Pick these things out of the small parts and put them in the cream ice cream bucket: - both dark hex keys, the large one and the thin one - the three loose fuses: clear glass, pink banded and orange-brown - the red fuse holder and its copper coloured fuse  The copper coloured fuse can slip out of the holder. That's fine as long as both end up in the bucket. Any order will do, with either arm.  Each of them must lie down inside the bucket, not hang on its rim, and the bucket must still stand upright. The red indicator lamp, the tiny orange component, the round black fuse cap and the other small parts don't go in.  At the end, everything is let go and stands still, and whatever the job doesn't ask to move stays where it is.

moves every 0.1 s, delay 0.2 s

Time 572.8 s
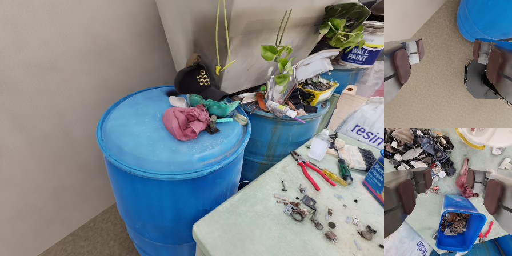C535 R697591287501600501401501487075e649486219 L374579300501596529600498502102e317530246 E500534

hold
hold
hold
hold
hold
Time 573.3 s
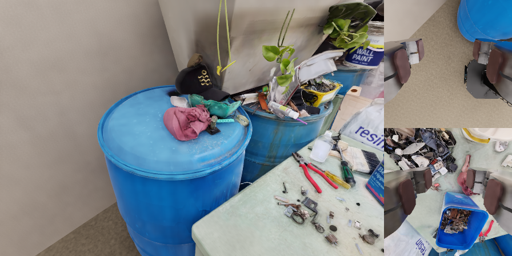C535 R696591286501600501401501487075e648486219 L373579300501596529600498501102e317530246 E500534

R502497504e500499502
R506490517501501497500e498496512
R511482535502501494500e495493525
R512476552502501492500e494491539
R511474570503502491500e493492552
R504477583503501492500e492495562
R496483593504501494500e491500569
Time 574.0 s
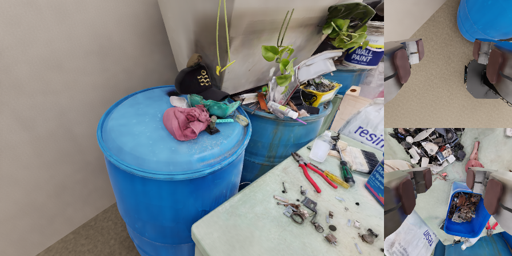C535 R699585299507600503401507490075e647484229 L373579300501596529600498501102e317530246 E500534

R487493598505501496500e491507571
R479504600505502498500e491514573
R472516596505502501500e491521571
R469527587505503503500e492527566
R470534576504504505500e493530559
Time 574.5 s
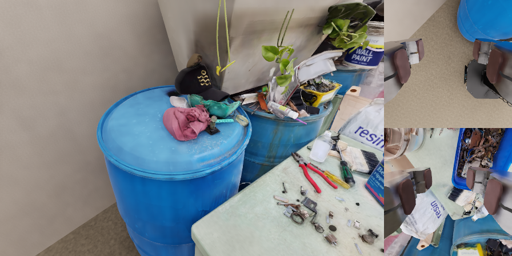C535 R694578353517598512402518495075e642487267 L373579300501596529600498501102e317530246 E500534

R473536562503504506500e495532552
R477536547502505506500e496530542
R482530532501504505500e497524530
R490519518500502503500e498515518
R496507507e499506507
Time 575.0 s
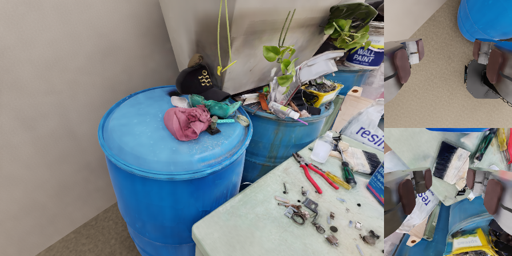C535 R681592384510598517401510504075e639500292 L373579300501596529600498501102e317530246 E500534

R499501502
hold
hold
hold
R500506501501500499486
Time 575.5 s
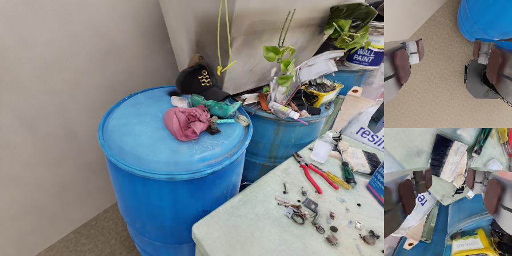C535 R679597390508598518400507506075e639504297 L373579300501596529600498501102e317530246 E500534

R501512502502500499486
R502513501
R502508501
R501509502500500500479
R502513503500500500481
R502515502
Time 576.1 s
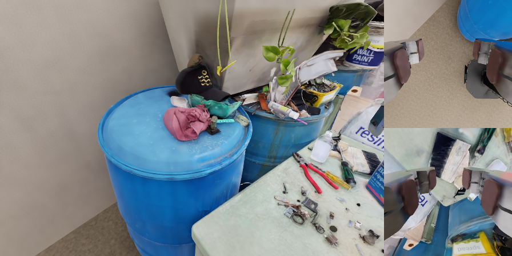C535 R680601390510598519401509506060e641502294 L373579300501596529600498501102e317530246 E500534

R502514502
R502514502
R502514503
R501510502
R501510502500500500481
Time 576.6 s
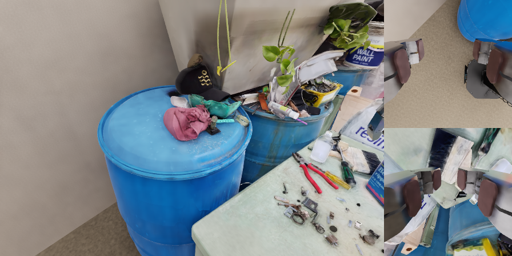C535 R681608392510598520401509505040e642504295 L373579300501596529600498501102e317530246 E500534

R502513502500500500482
R502515502
R502514502
R502514503
R502514503
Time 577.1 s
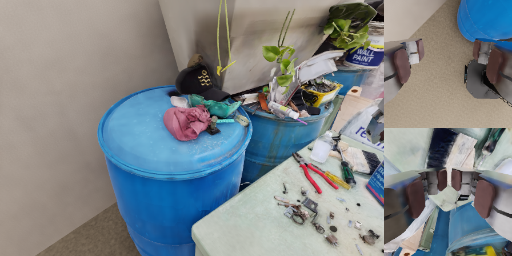C535 R682614394510598520401509505021e643506296 L373579300501596529600498501102e317530246 E500534

R501513502
R502513502500501500493
R502513502500501500492
R501513502
R501512502
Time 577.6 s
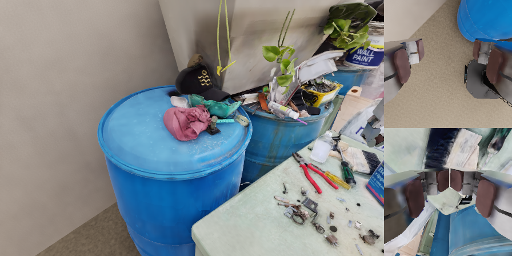C535 R683620395510598520401509506014e644508297 L373579300501596529600498501102e317530246 E500534

R502510502
R502509502
R501509502
R501508501
R500504500
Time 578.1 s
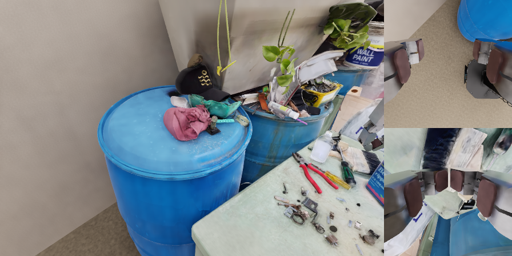C535 R683627396510598519401509506013e644510299 L373579300501596529600498501102e317530246 E500534

R500504501
R500505501
R501506501
R501505501
R501505501
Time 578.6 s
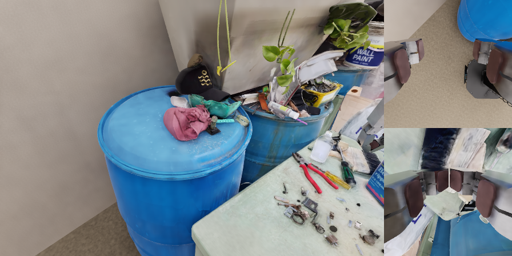C535 R684629397510598519401509506013e645511300 L373579300501596529600498501102e317530246 E500534

R501504501
R500504500
R500503500
R501502501
R500503501
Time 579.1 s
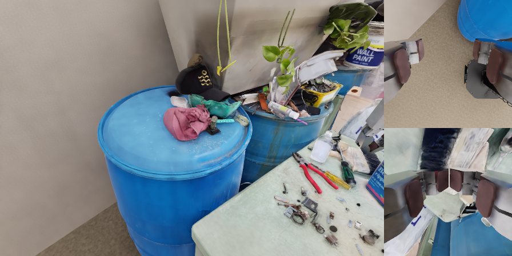C535 R684631397510598519401509507013e645512301 L373579300501596529600498501102e317530246 E500534

R500503501
R500502500
R500502500
R501502501
R501502501
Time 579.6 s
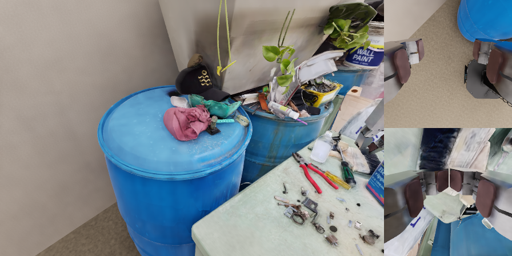C535 R684633397510598519401509506013e645513301 L373579300501596529600498501102e317530246 E500534

R500502500
R500502501
R500502501
R500503500
R500502500
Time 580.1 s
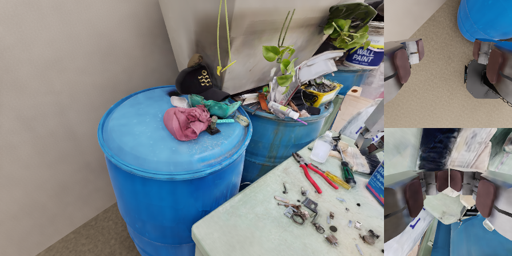C535 R684634397510598519401509507013e645514301 L373579300501596529600498501102e317530246 E500534

hold
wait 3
R500501501
R500502501
R500502500
R500502500
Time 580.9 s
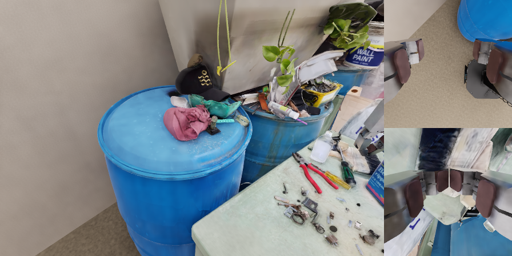C535 R684635398510598519401509507013e645514302 L373579300501596529600498501102e317530246 E500534

R500503501
R501502501
R501502500
R500502500
R500502500
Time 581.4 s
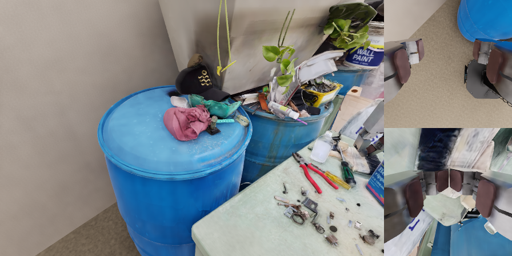C535 R685636398510598519401509506013e645514302 L373579300501596529600498501102e317530246 E500534

R500502501
R500503501
R500502500
R500502500
R501502501
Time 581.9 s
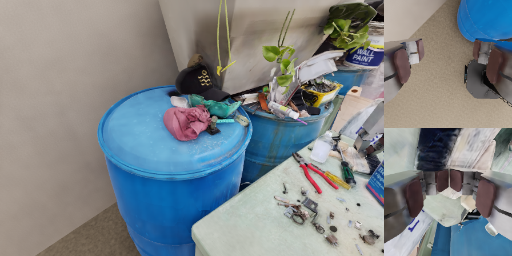C535 R685637398510598519401509506013e645515302 L373579300501596529600498501102e317530246 E500534

R501502501
R500502500
R500502500
R501502501
R501502501
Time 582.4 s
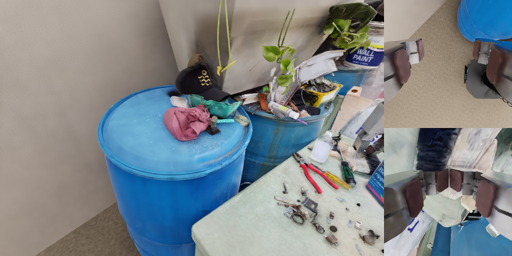C535 R685637398510598519401509506013e645515303 L373579300501596529600498501102e317530246 E500534

R501502501
R500500500
R500500500
hold
hold
